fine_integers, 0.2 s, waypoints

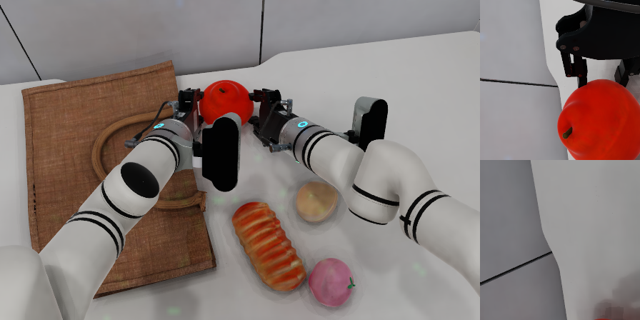R 573 -32 42, 75 29 -59, -64 11 -76, 35. L 583 61 55, 72 -29 -63, -63 10 -77, 35. Camera 116 71 782, 44 -8 -89, -17 -99 0
57278,-3224,4209,-16114,15622,-4733,3460,58284,6146,5457,-15414,19704,-10384,3487

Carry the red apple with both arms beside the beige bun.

57153,-2040,4633,-16039,15449,-4470,3358,57674,4840,5253,-15442,20029,-10501,3394
